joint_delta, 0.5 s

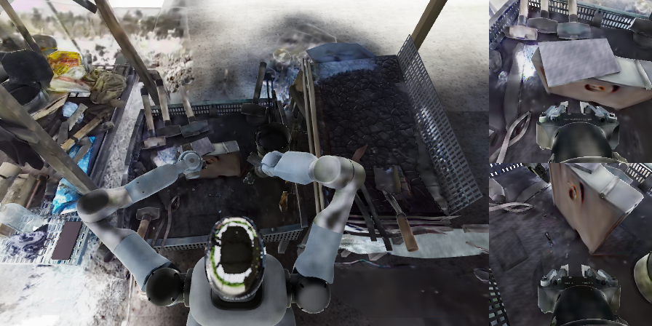R joints -113 -74 59 95 114 -17 -12, 554 -20 643, 27 38 -88, 87 -48 6, 29. L joints 140 40 -109 -102 -153 14 -70, 586 212 688, 48 5 -88, 27 -96 10, 28. Camera -143 -20 1816, 56 0 -83, 1 -100 0

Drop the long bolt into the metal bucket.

R405464548424409504458499 L542458532492558515560501
